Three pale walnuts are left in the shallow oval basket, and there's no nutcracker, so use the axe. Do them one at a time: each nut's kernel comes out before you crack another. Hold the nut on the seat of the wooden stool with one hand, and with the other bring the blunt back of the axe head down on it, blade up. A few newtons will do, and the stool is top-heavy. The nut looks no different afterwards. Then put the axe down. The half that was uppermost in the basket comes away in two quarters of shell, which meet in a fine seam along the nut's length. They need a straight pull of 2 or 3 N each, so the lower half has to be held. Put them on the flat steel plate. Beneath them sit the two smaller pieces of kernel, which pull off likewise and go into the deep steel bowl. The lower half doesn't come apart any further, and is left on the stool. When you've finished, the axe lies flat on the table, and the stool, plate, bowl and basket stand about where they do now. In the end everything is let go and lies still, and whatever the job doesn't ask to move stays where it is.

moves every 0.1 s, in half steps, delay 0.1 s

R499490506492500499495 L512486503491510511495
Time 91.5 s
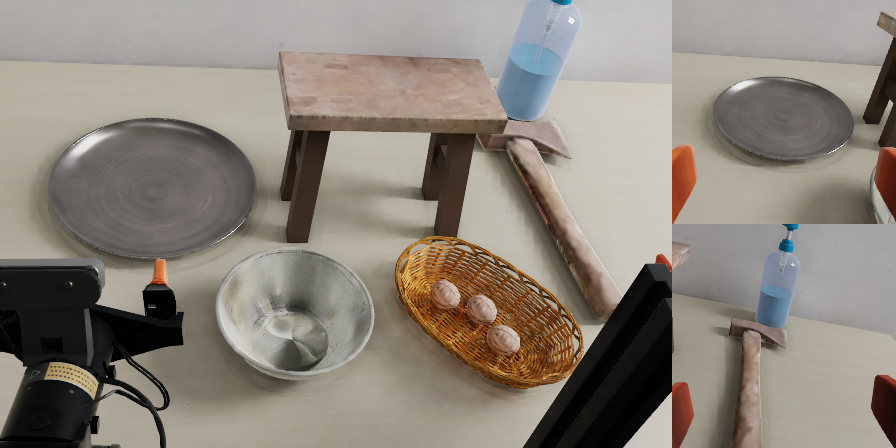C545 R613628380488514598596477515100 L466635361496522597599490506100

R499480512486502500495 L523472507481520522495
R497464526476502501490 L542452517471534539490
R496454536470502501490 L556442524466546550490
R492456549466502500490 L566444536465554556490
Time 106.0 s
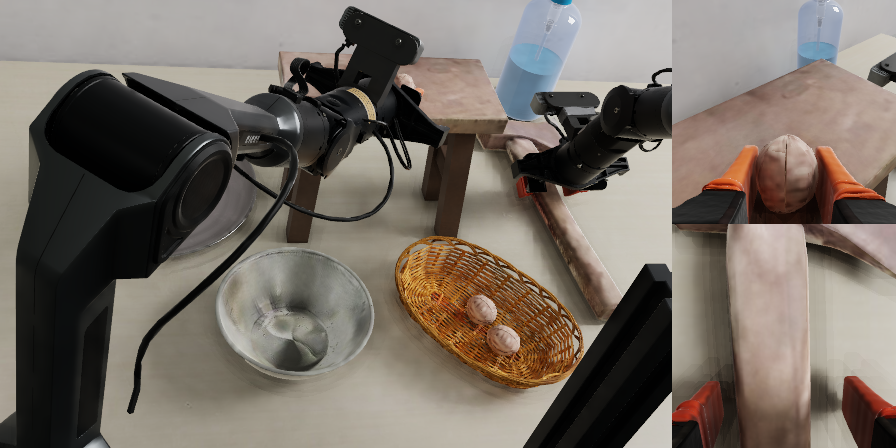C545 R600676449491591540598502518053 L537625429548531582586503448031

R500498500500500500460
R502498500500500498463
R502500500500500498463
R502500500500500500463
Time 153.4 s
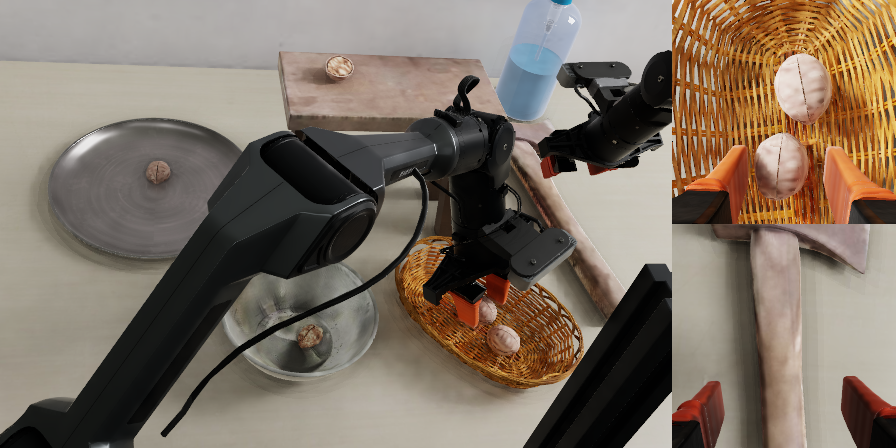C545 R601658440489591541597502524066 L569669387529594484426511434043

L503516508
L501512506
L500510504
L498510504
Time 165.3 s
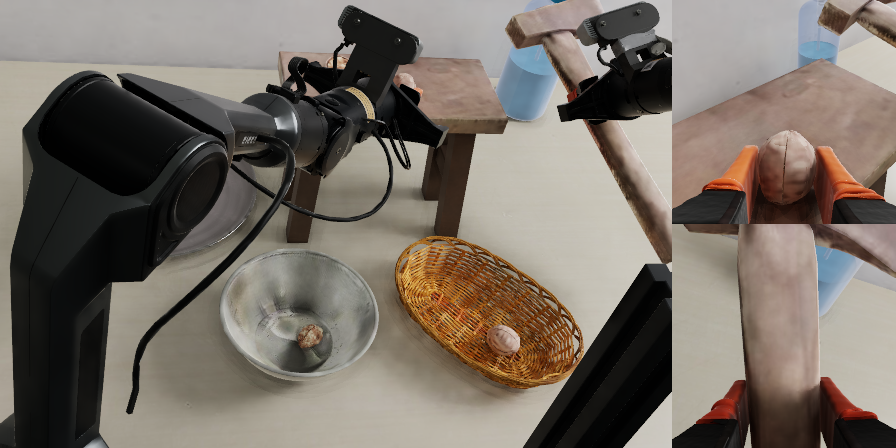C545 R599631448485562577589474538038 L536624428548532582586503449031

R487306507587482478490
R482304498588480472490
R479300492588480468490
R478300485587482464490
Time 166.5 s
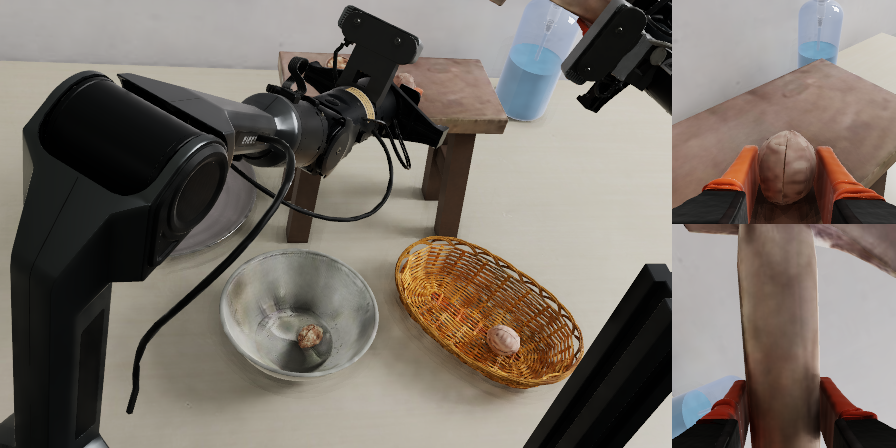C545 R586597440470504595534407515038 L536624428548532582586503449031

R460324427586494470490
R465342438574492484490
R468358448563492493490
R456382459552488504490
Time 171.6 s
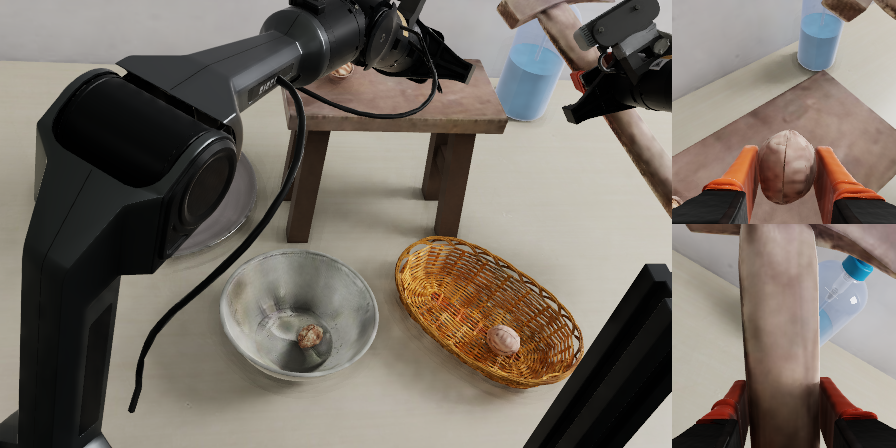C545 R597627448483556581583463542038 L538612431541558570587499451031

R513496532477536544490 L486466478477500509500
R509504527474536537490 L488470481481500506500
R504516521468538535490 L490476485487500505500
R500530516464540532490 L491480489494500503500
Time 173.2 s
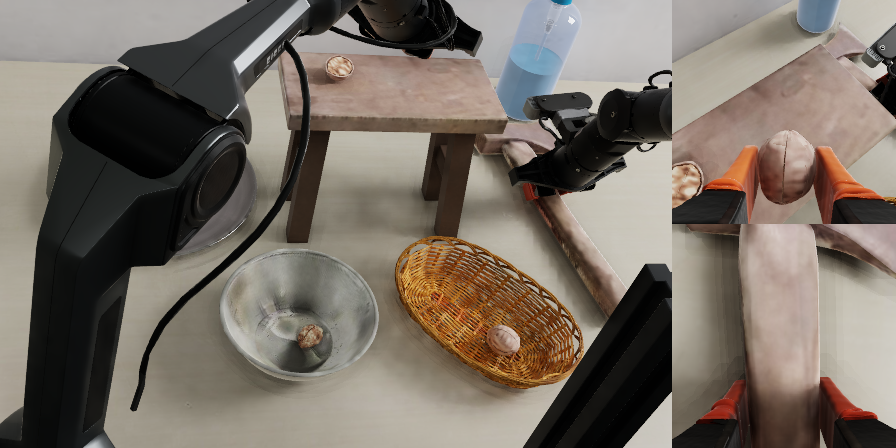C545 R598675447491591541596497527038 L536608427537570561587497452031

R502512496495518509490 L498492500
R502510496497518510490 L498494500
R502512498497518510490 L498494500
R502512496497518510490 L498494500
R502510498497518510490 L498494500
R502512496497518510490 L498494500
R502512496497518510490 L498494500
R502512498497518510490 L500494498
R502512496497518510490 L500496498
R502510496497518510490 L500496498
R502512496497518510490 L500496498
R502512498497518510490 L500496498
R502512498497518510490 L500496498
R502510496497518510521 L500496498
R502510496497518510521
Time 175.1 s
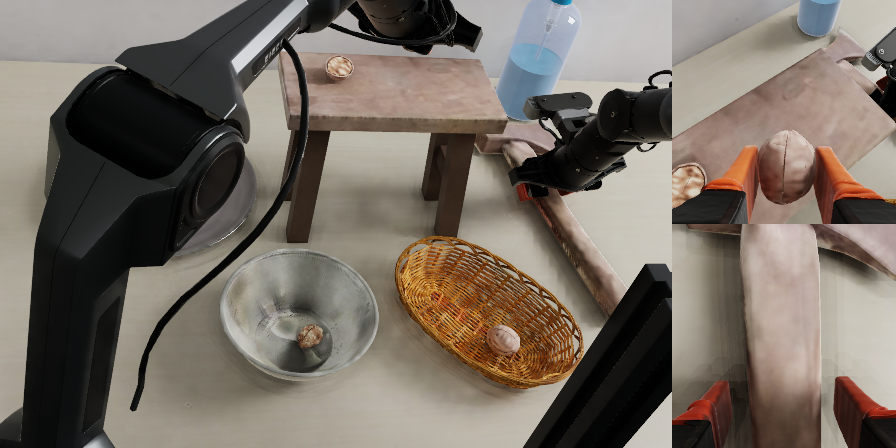C545 R598675447491591541596497527058 L536607427537569562587497452031

R506398462495518509500
R507366453495518509500
R513364459499518506500
R515372474506516505500
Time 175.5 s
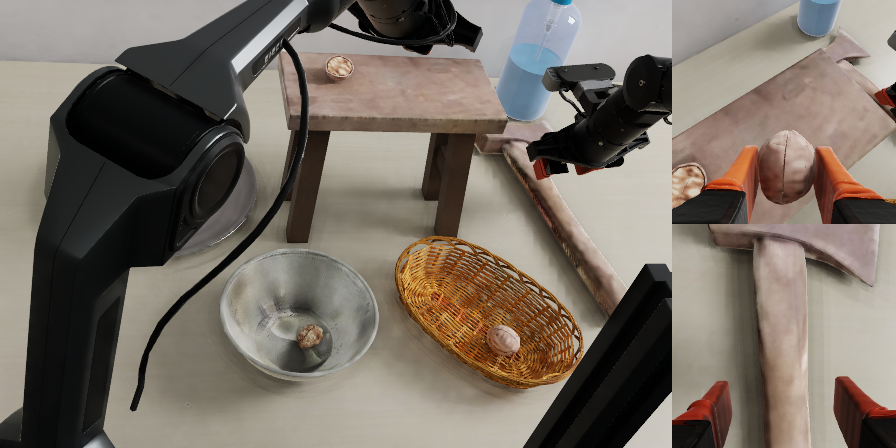C545 R599654441491591541597498526058 L536607427537569562587497452031

R520390498518516500500
R524402517528514499500
R529410544543512495500
R529412568555508492500
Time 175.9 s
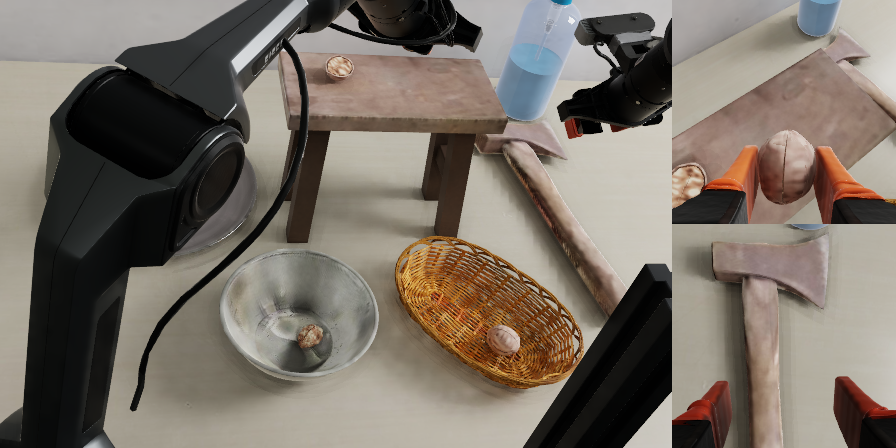C545 R603637443496585553596488526058 L536607427537569562587497452031

R517414582567500494500
R505418583571492494500
R482420570569482498500
R465418558568476502500
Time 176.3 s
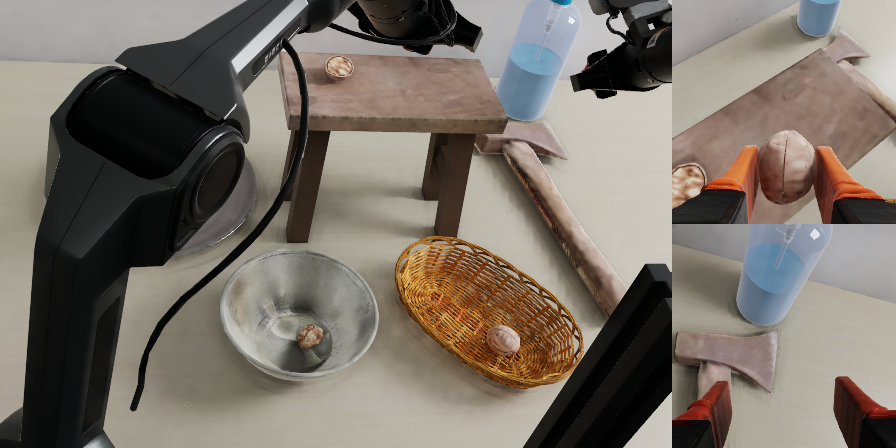C545 R605624457498560580591468526058 L536607427537569562587497452031

R442418536564466507500
R424420517559458511500
R406428493551450514500
R396436476545444515500
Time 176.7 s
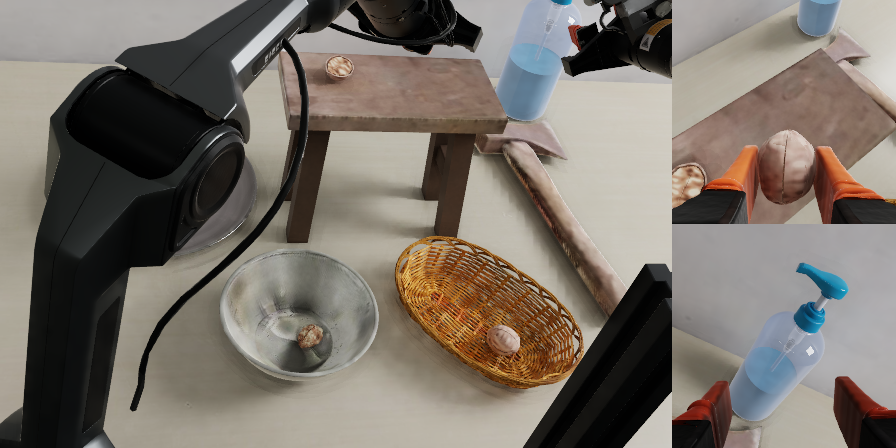C545 R594612462478530593581453535058 L536607427537569562587497452031

R389448451536438518500
R385458433528432519500
R385474410518430522500
R385484396509428523500
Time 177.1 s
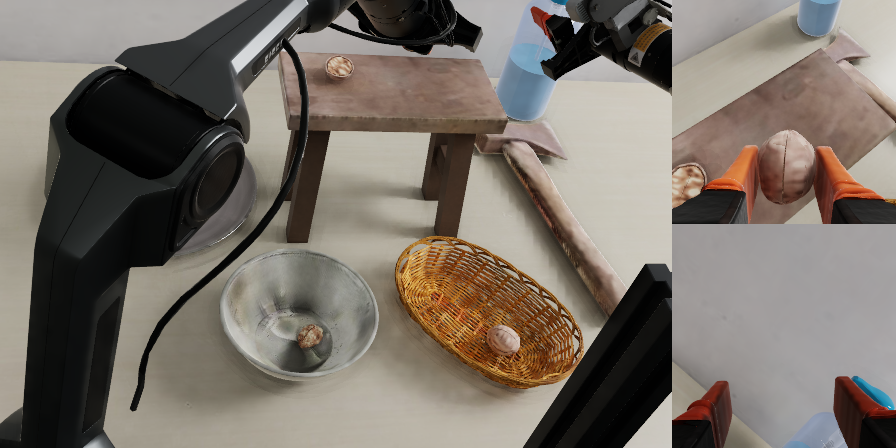C545 R575604453444511582564444552058 L536607427537569562587497452031

R391498395501434524500
R399508400494440521500
R403520412486448521500
R404530421480454520500
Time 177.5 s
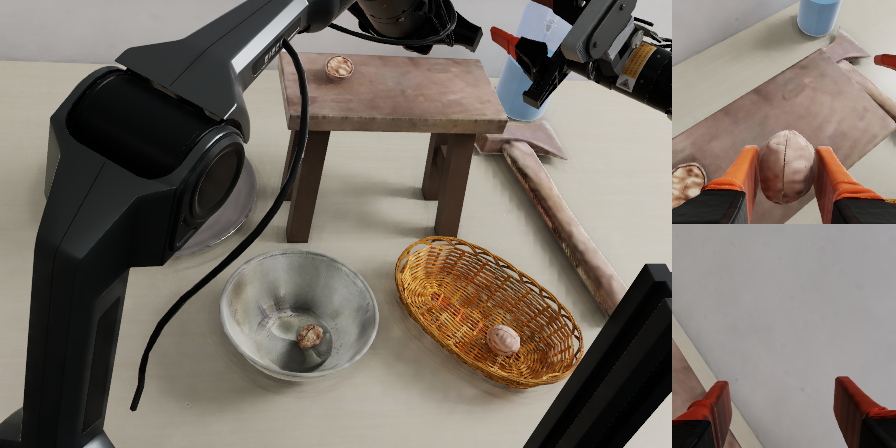C545 R558603437419504558545442568058 L536607427537569562587497452031

R413538436476464517500
R420540447474470515500
R429532470474480515500
R435524487476486513500
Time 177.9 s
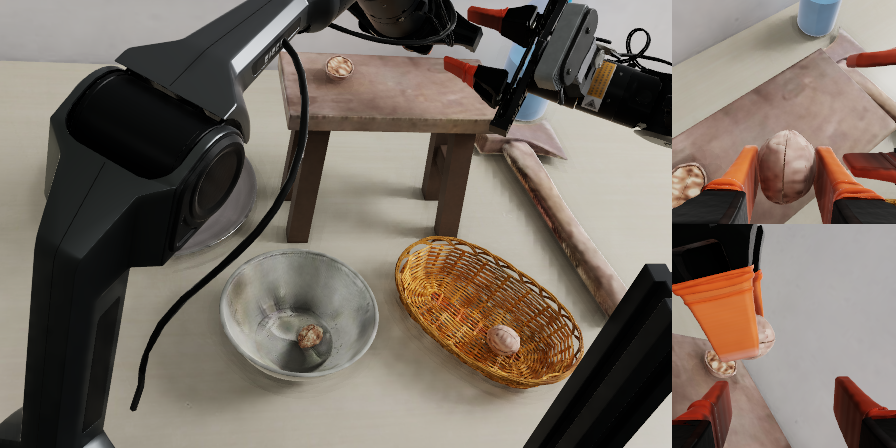C545 R544609427409504542533446577058 L536607427537569562587497452031

R445512504478494514500
R456502515480498514500
R470502519481502512500
R478504520481504510500
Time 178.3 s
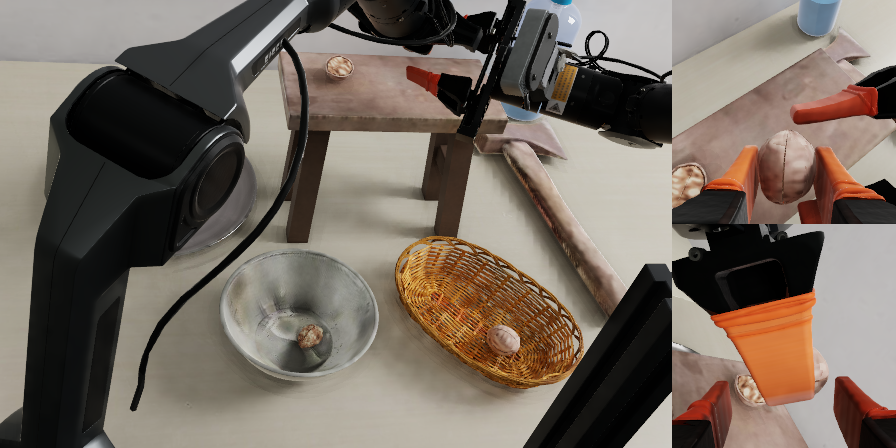C545 R536609426407504537529447579058 L536607427537569562587497452031

R486506519481506510500
R490506517479506510500
R496506514479506510500
R499506512481504510500
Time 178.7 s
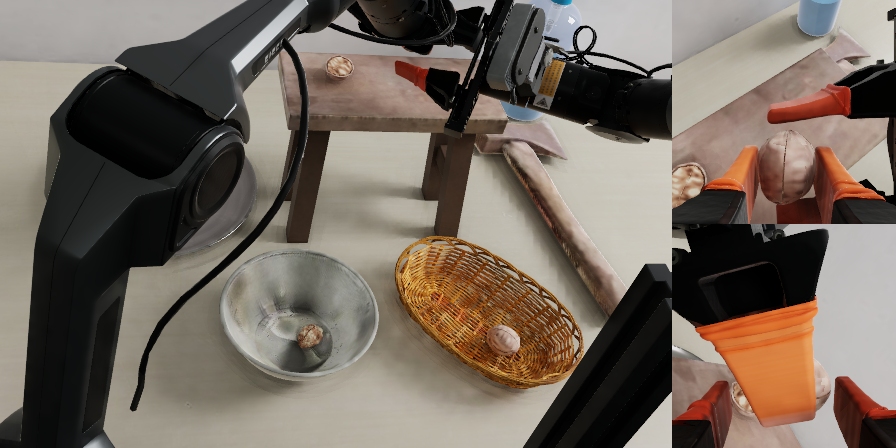C545 R534609428407504538530446579058 L536607427537569562587497452031

R501506510481504512500
R501506510481504512500
R501504508481504512500
R499506506481502510500
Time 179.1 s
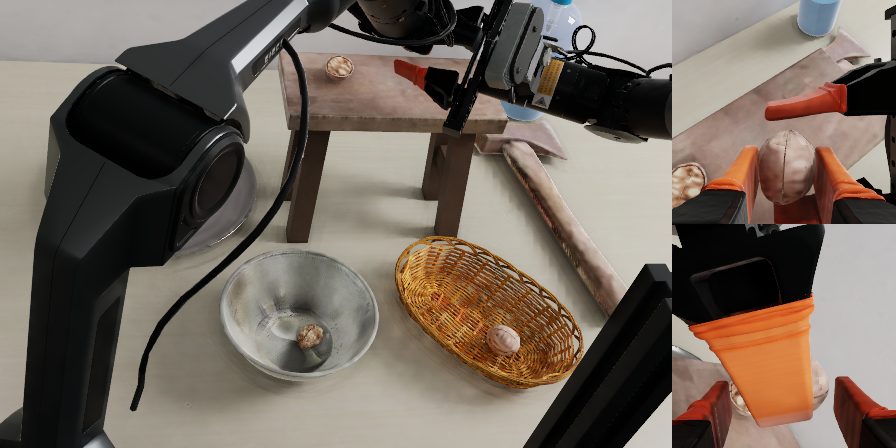C545 R534609429408504538531447579058 L536607427537569562587497452031

R499506506481502510500
R499506506481502510500
R499506506481502510500
R499506506481502510500
R501506506481502510500
R501504506483502510500
R500500504489502509500
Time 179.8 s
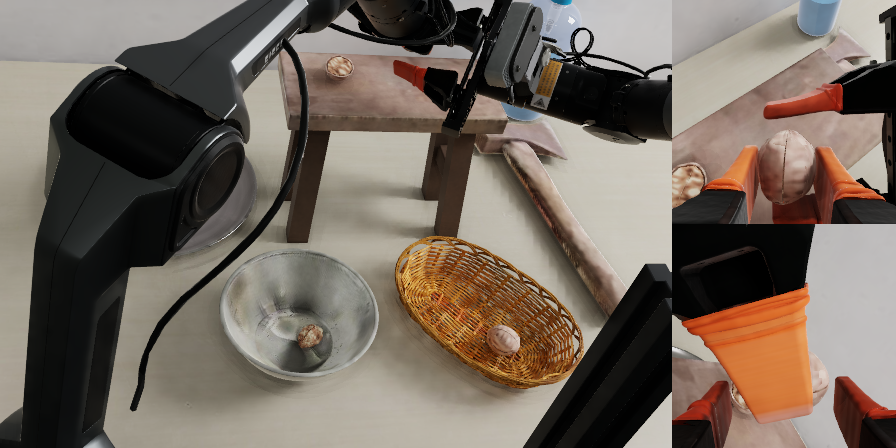C545 R534610429408504538532451581058 L536607427537569562587497452031

R500498502491502507500
R500498500491500505500
R500500500491500505500
R500500500491500505500
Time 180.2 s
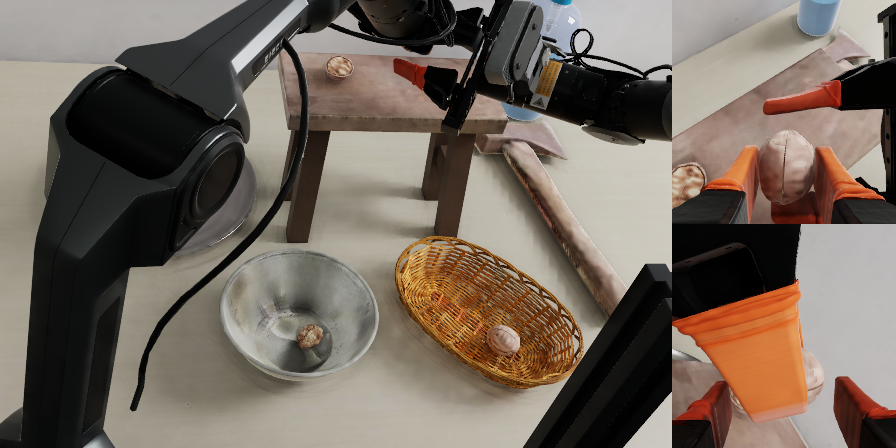C545 R534610429408503539533452581058 L536607427537569562587497452031

R498500500493500505494
R498500500493500505494
R498500500493500505488
R500500500493500505488
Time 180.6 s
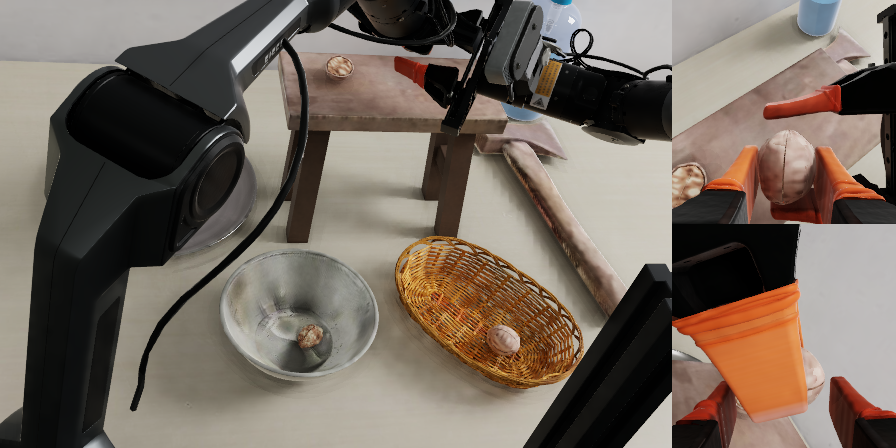C545 R534610429408503539533452581048 L536607427537569562587497452031

R500500500493500505488
R500500500493500505488
R500500500493500505488
R500500498494500503488
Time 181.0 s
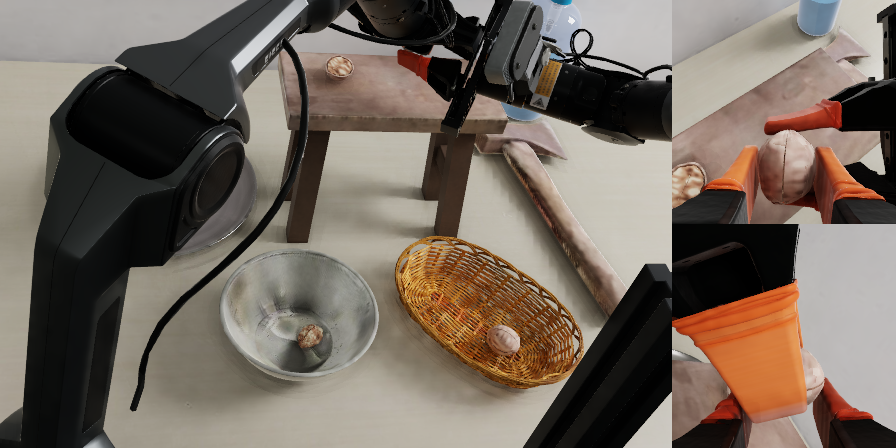C545 R534610429408503539533452581035 L536607427537569562587497452031

R500500500494500503488
R500500500494500503494
R500500500494500503494
R498500498494500503494
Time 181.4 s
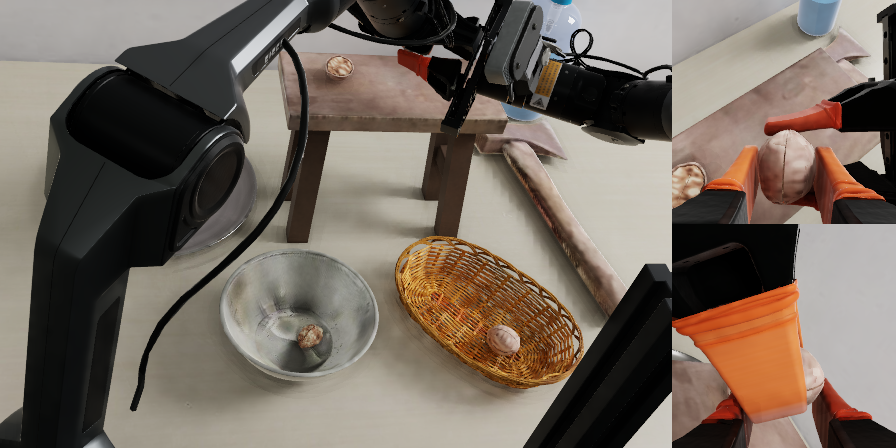C545 R534610429408503539533452581034 L536607427537569562587497452031

R498500498494500503504
R500500500494500503500
R500500500494500503500
R500500500494500503500 L500500500500500500514
R500500500496500504500 L500498500500500500509
R502506500 L500498500498504496500
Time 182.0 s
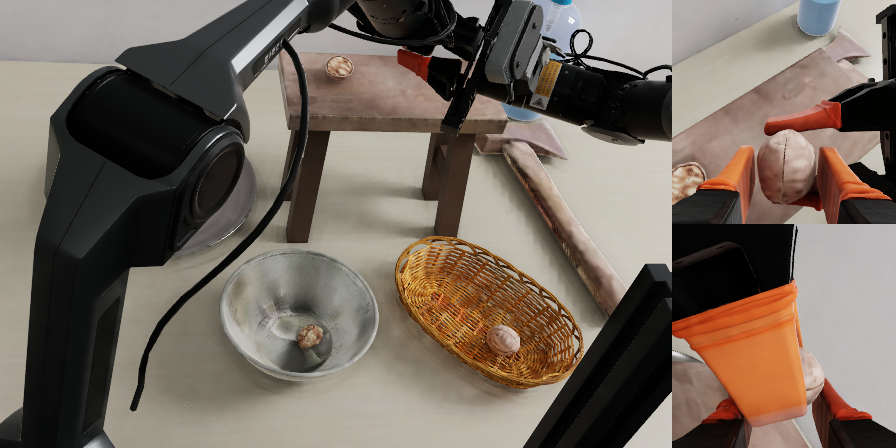C545 R534610430408503539534454582034 L536607427537569562587497452041

R506510501 L502500500497510494500
R506514501 L500500502497514494500
R508518501 L498500502497516494500
R508514501 L498502502496512496500
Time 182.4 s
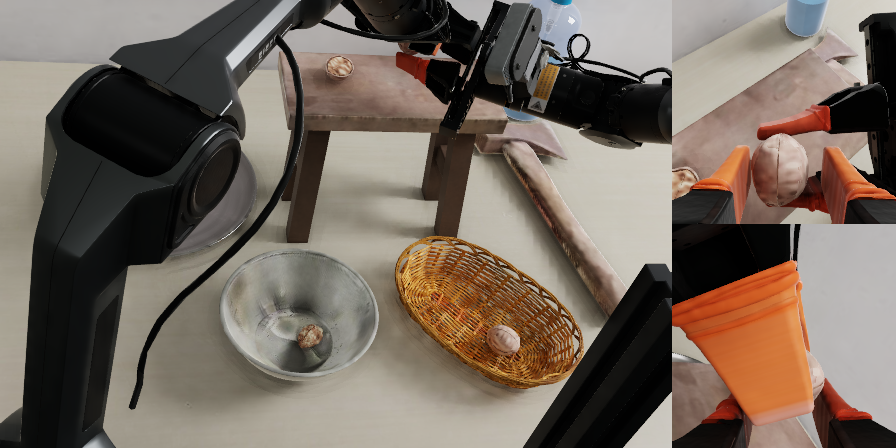C545 R534612429408503538533456583034 L537606427543568559584493446040

R508508501 L498504502496506498500
R506502501 L498506502
R504498500 L496506502
R504498500 L496506504
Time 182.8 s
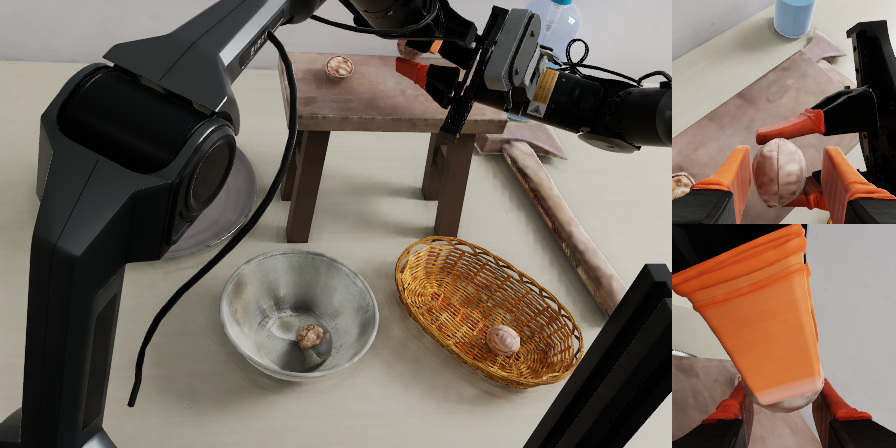C545 R534613429408503538533456583034 L537606427546568557582491444040

R506498501 L496506504
R506498501 L496506504
R504498500 L496506504
R506500501 L496506504
R506498501 L498504504
R504498500 L500504502
R506498501 L500504502
R506498501 L500504502
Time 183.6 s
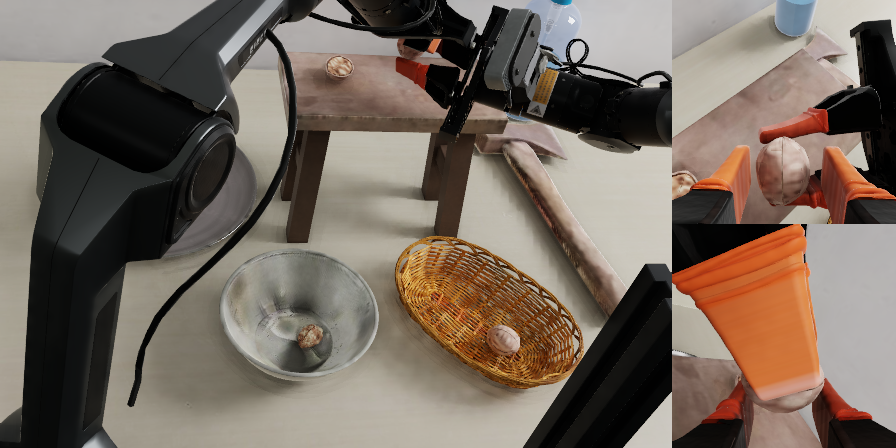C545 R534613429408503538533456583034 L536606427546569556582491444040

R504498500 L500504502
R506500501 L500504502
R504498500 L500504502
R504498500 L502504502
R506498501 L502506500
R506500501 L500504500
R504500500
R504498500
R502500498 L498506498
R500500498500500500500 L496508498
L494510495
L494506495
L494498497
L496492500
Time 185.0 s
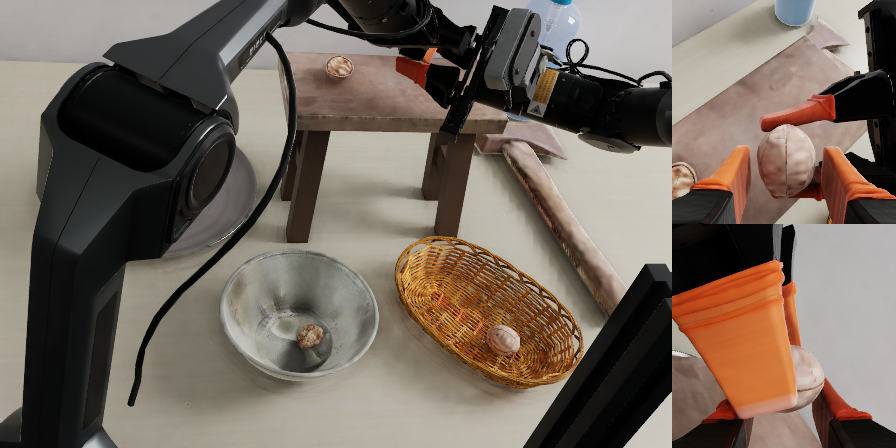C545 R534613429408503538533456583034 L536609426545571555582491444040

L500486502
L502484502
L502486502
L502486502
L502488502
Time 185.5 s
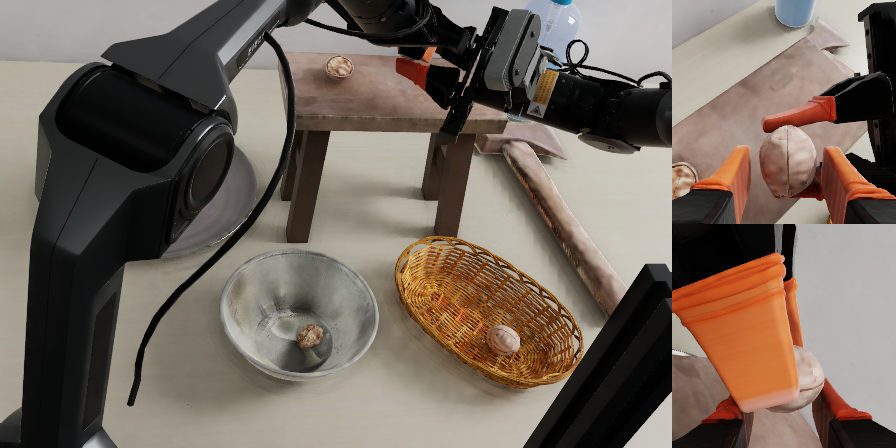C545 R534613429408503538533456583034 L535608427545570555582491444040

L502488502
L502490500
L500492500
L500492500
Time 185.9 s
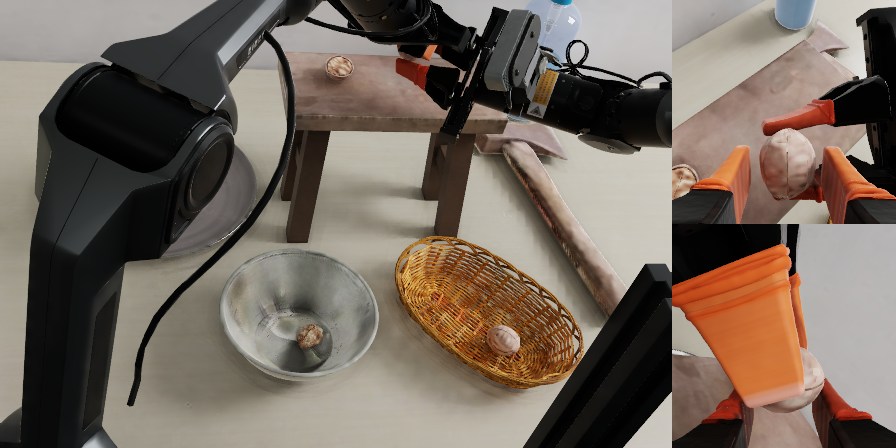C545 R534613429408503538533456583034 L536608427546570555582491444040

L500492500
L500494500
L502492500
L500494500
L500492500
L500492500
L500494500
L500494500
L500496500502500500494
L502500500500500500494
L500500500500500500488
L500498500500500500488
L498484498502500498488
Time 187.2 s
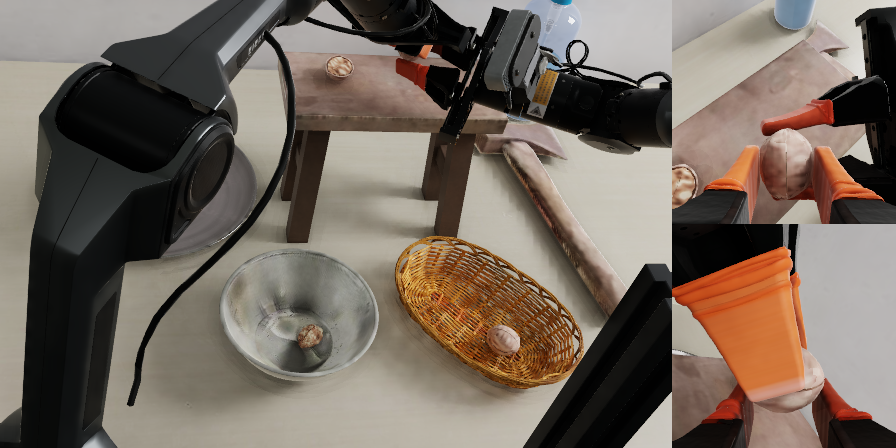C545 R534613429408503538533456583034 L536608427546570555582491444029

L494470495504498498488
L493456491506498497494
L489442489508498497494
R502504502 L487428486511498495494
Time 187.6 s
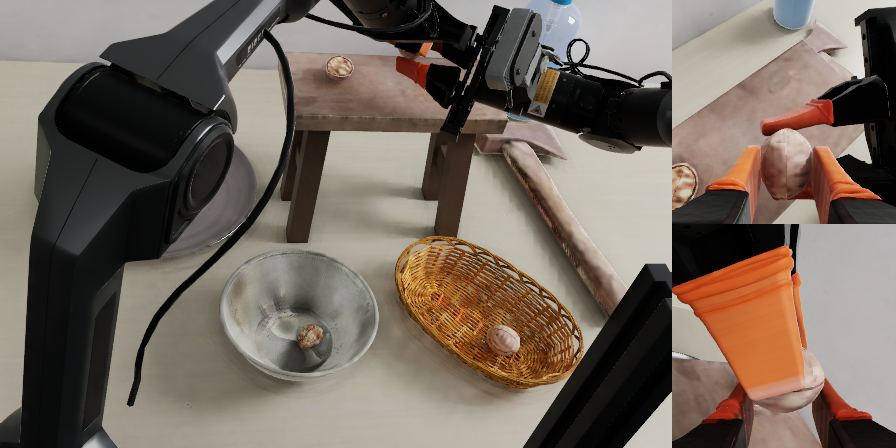C545 R534611428407501538533456583034 L535606426546570555582490444029

R502508504 L485416486515498494504
R503514506 L483398486519498492500
R505520511496504496500 L480380484521496490500
R505520511496504496500 L458424493514494498500
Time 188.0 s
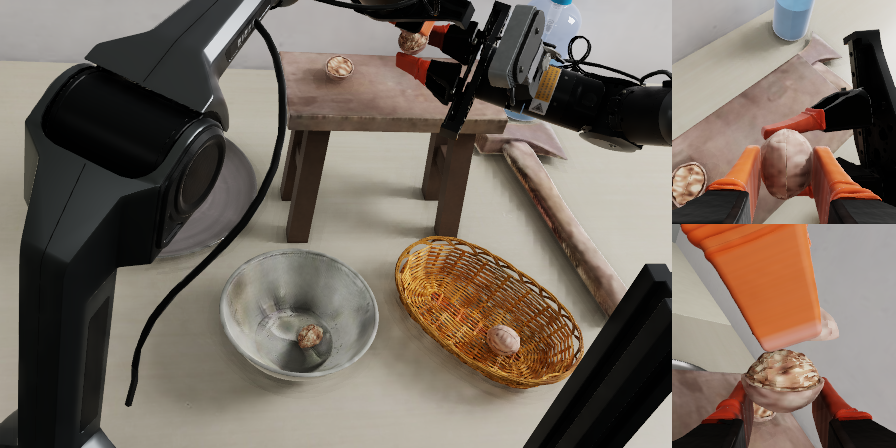C545 R534610428407500537533455583034 L534594424548565559582491443029

R505516509 L435486507502490504500
R503516508 L399536519493484511500
R503516508 L375562520488482515500
R503514508 L364568511486482515500
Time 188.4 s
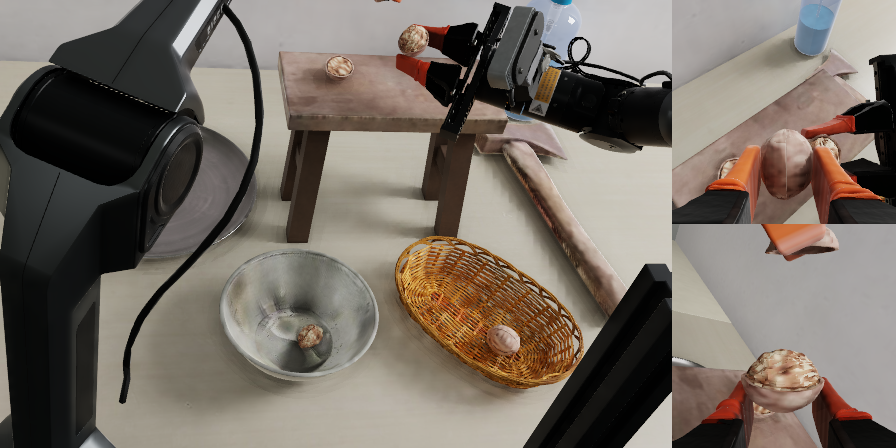C545 R534611428407501537533455583034 L522594426542566562586493449029

R503514508 L363566504486482513500
R503514508 L364564493485482508500
R503514508 L365564485485482508500
R503514508 L370566475485482506500
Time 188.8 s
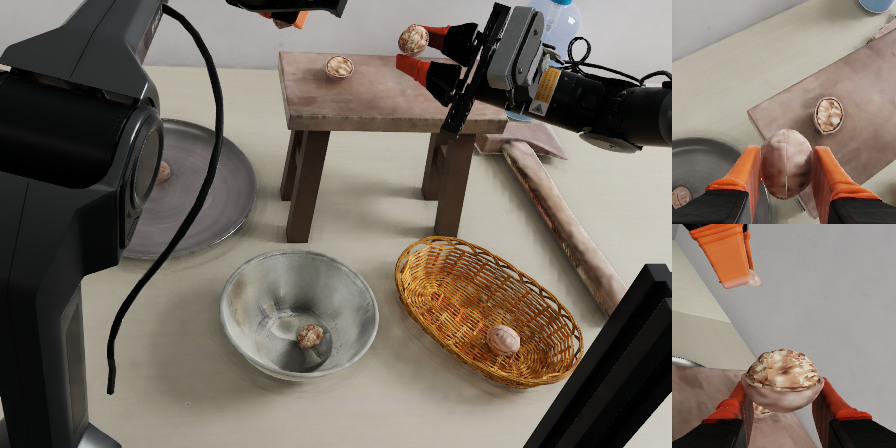C545 R534611428407501538533455583034 L496607427529575559592494461029

R503512506 L373568467485482506500
R503508506 L385576467483480504500
R502504504 L397582470483478504500
R502502502 L414594480483476506500
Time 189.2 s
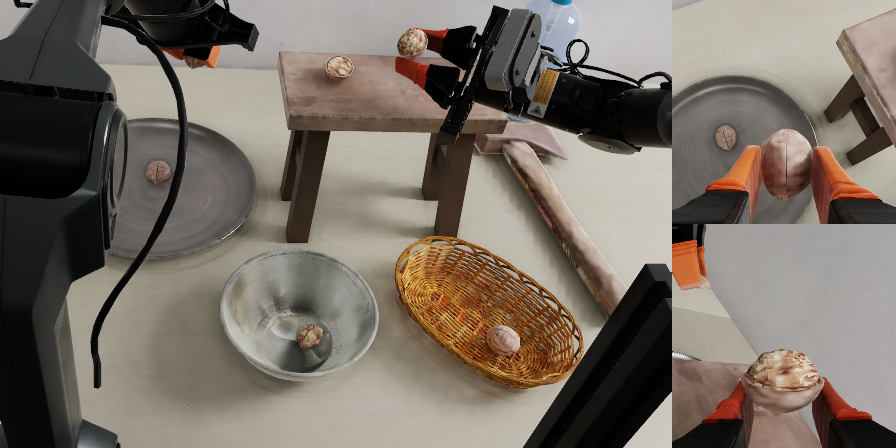C545 R534612429408502538533456583034 L478619421522582553596493471029

L425604489483474508500
L437622505481472510500
L446640514479470512500
L453652521476468513500
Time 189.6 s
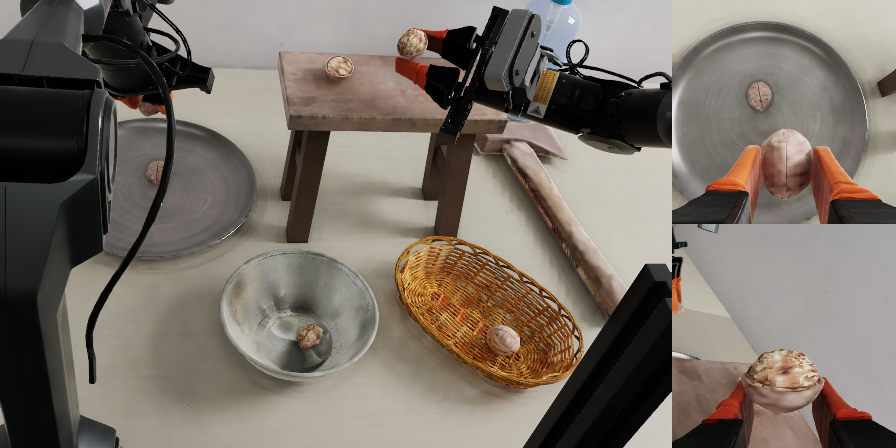C545 R534612429408502538533456583034 L466636420512588546599494486029

L457654523476468515500
L467642522478474514500
L474630519483478512500
L484600514491486507500
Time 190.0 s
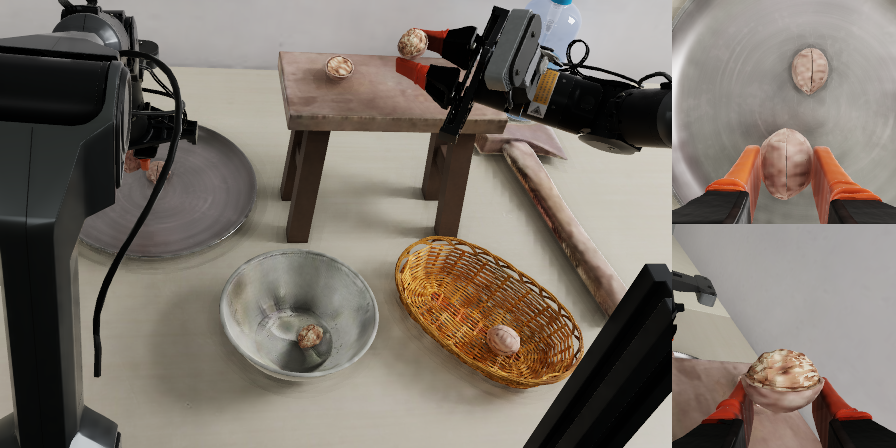C545 R534612429408502538533456583034 L459664422499595532600500505029

L490578513497492506500
L497552512
L500542504
L502532500
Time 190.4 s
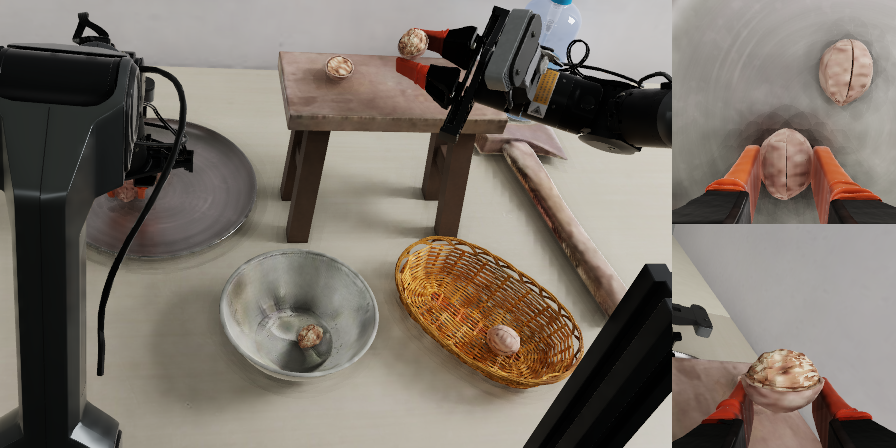C545 R534612429408502538534456583034 L457674424496595530600501510029

L502524498
L502516498
L502510498
L502508498
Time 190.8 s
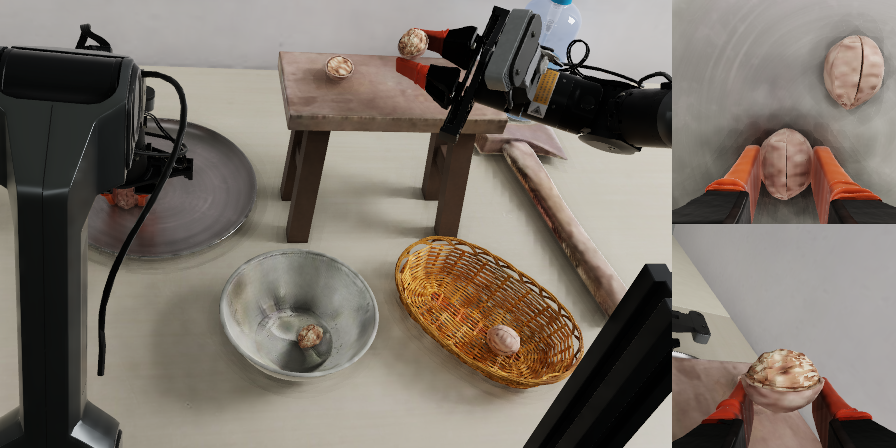C545 R534612429408502538534456583034 L457676424496595531600501510029

L502508496
L502508496
L502508496
L502508496
L502508496
L502508496
L503506494
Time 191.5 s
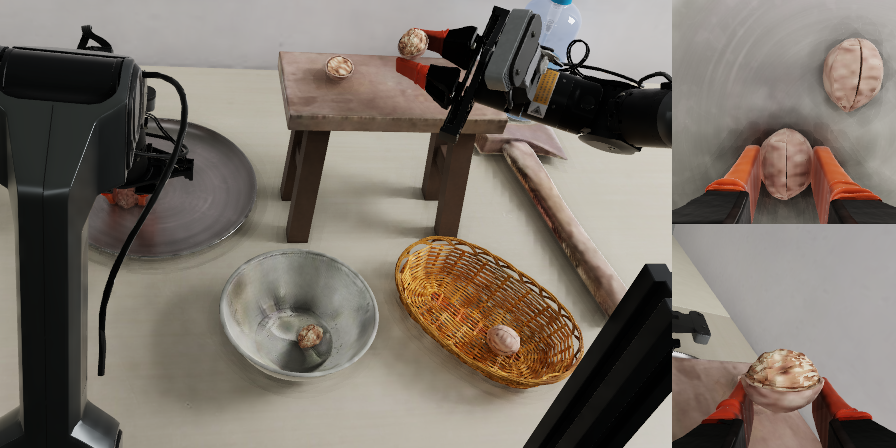C545 R534612429408502538534456583034 L457676425495595532600502509029

L503506494
L503506494
L503506494
L503506494498502500514
L503506494498502500512
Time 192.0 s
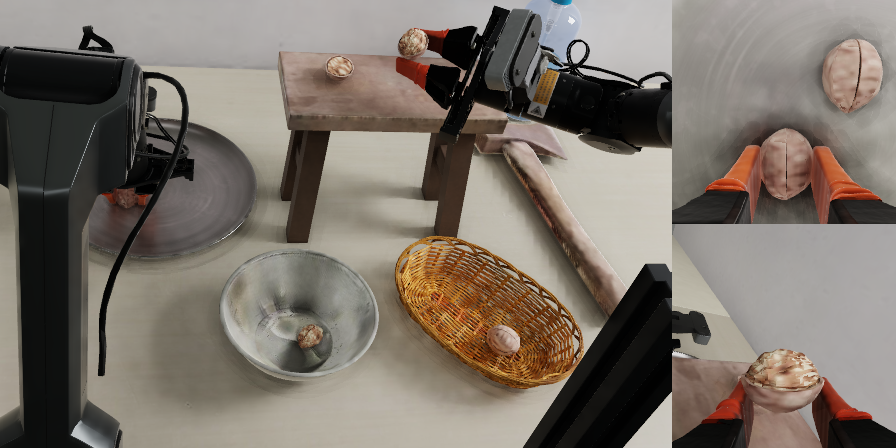C545 R534612429408502538534456583034 L457676425495595532600502509033

L503504494498502500507
L503504494
L503476492
L503446492
L512396485502510496500
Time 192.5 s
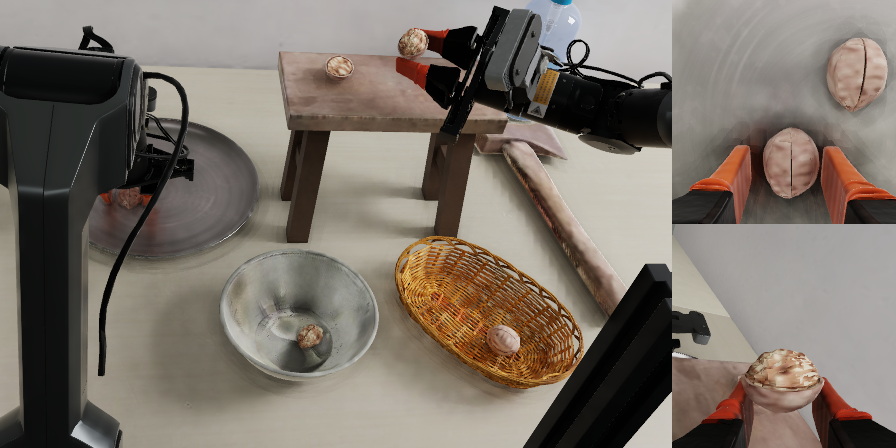C545 R534612429408502538534456583034 L458675424495595531600502509040

L520352486513518493500
L530328487521526490500
L534326484523530489500
L538334480523530489500
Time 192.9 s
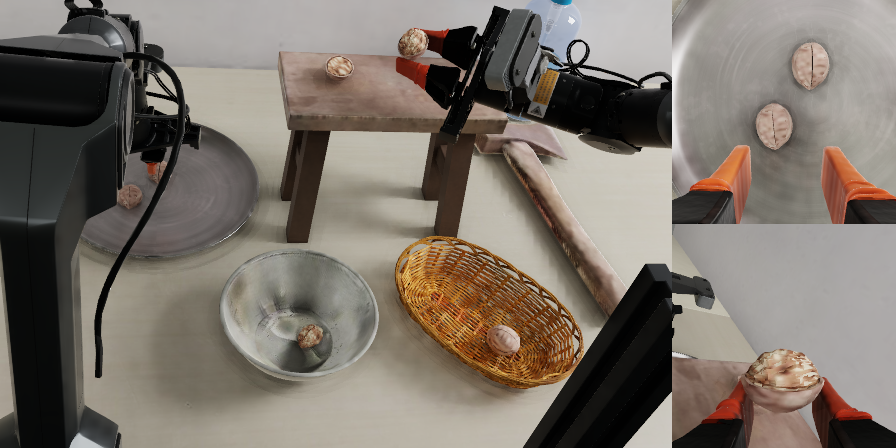C545 R534612429408502538534456583034 L462652421502593537600499496040

L542338481523532489500
L557350490523530489500
L571358498525530489500
L592376508525528489500
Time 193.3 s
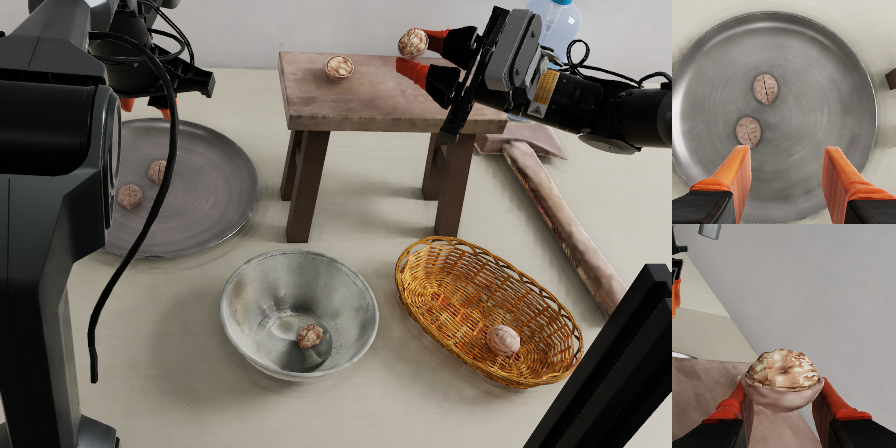C545 R534612429408502538534456583034 L469629420514587547598495480040

L611388515525528489500
L629402517527526489500
L641410518527526489500
L648412511528524487500
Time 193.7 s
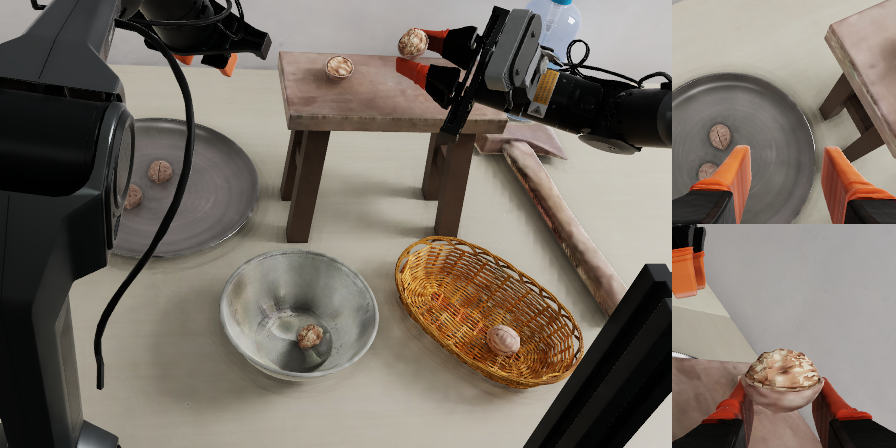C545 R534612429408502538534456583034 L489616422525581553593495464040

L648410509528520483500
L647412501526520481500
L646414492524520481500
L634426489520518482500
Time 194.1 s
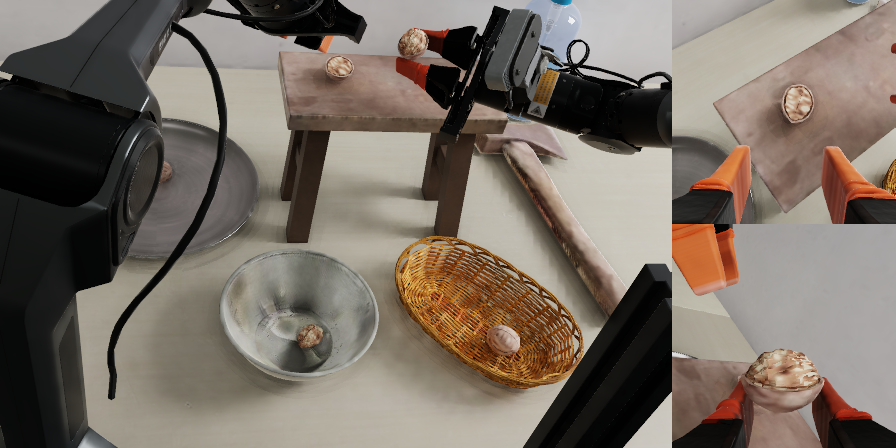C545 R534612429408502538534456583034 L514605423539571559587494451040

L624440490514516483500
L594474509503510492500
L568504524494506501500
L541524529491502505500
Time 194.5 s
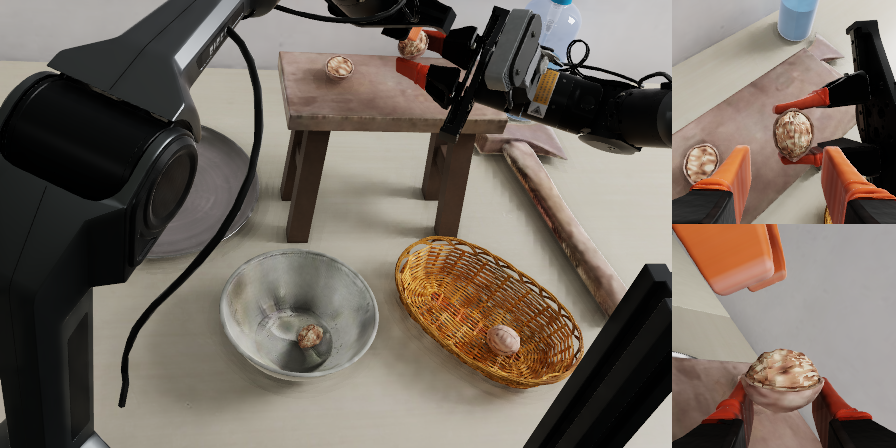C545 R534612429408502538534456583034 L532600423547567558582490444040

L526532523493502505500
L514524516
L511512511
L507500509
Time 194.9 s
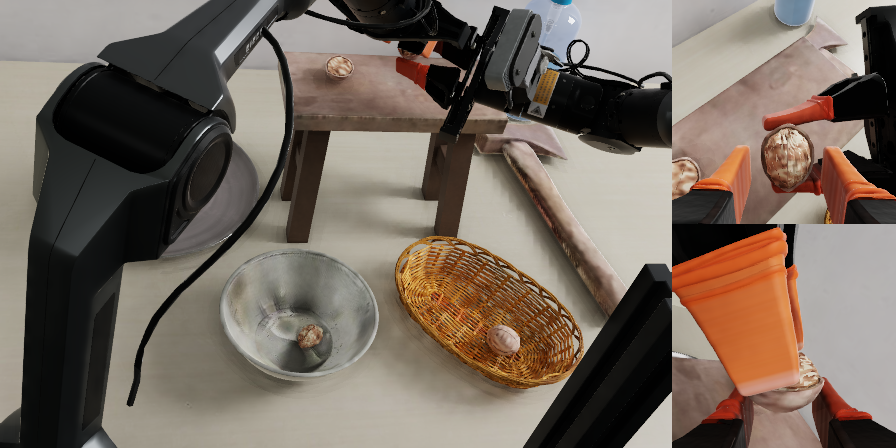C545 R534612429408502538534456583034 L535607426545571554582490444040

L505496507
L504494504
L502494504
L502492504
